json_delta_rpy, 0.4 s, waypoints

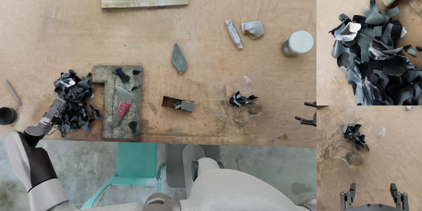R 299 -402 134, 39 58 -71, 82 -57 -3, 69. L 287 785 98, 35 26 -90, -50 -76 -42, 41. Camera 301 192 855, 4 8 -100, -1 -100 -8

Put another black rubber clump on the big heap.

{"right": {"position": {"x": 0.1, "y": 0.0, "z": -0.1}}, "left": {"position": {"x": 0.0, "y": -1.1, "z": -22.2}, "rotation": {"roll": 0.0, "pitch": 0.1, "yaw": 0.6}, "grip": 0.55}}
